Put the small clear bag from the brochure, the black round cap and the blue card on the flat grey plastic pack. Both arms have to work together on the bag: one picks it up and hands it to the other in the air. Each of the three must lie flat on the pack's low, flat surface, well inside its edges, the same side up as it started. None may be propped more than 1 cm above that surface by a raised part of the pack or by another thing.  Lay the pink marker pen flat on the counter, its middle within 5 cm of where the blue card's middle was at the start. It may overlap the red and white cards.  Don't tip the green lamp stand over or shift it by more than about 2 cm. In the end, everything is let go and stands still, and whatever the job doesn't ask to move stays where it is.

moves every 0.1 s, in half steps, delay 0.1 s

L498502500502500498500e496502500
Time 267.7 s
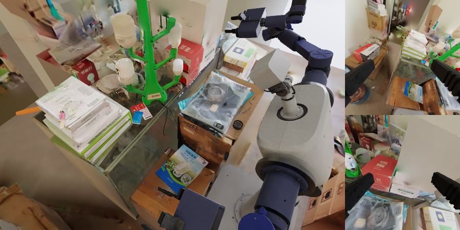C552 R569630497421535551542470586082e641658527 L488631283423537552542468585082e540652174

R498494500 L490512503503500494500e488506503
R498494500 L479518508509500485500e477512506
R500498498 L467526515514500478500e461518510
L458538522517502470500e449526515
L451548533520502464500e438534523
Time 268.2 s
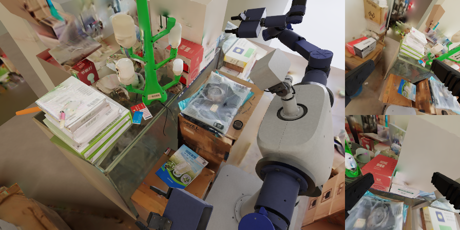C552 R569630497421535551542470585082e641658527 L482635286428542556537455581082e533656176

L444558544522502460500e425538530
L442574558521502454500e416542539
L435606573520500440500e411550551
L447596588517500446500e404548562
L458610603512502444500e403546572
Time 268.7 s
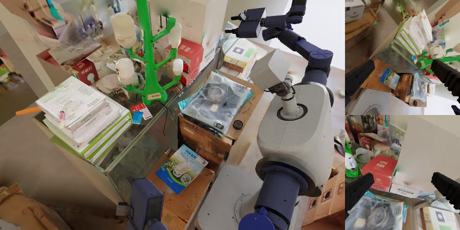C552 R569630497421535551542470585082e641658527 L466654301450557566510428569082e513667186

L470628618506502441500e402548585
L487644630500500440500e404546598
L508652638492500445500e409544610
L531662642484502447500e416540621
L551664642479502452500e423536633
